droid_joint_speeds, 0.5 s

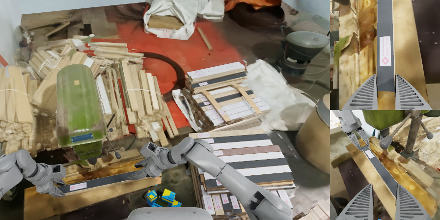R joints -18 -26 -50 -100 19 -55 36, 498 121 379, 17 66 -73, 94 -33 -8, 58. L joints 36 66 30 -77 5 6 -61, 465 458 274, 18 -18 -97, -96 -23 -13, 45. Camera -95 23 1355, 71 -3 -70, -1 -100 3

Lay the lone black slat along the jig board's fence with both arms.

[-0.46, 0.07, 0.48, -0.22, 0.27, -0.02, -0.29, 0.50, -0.13, 0.02, 0.13, 0.15, -0.04, -0.05, 0.03, 1.00]
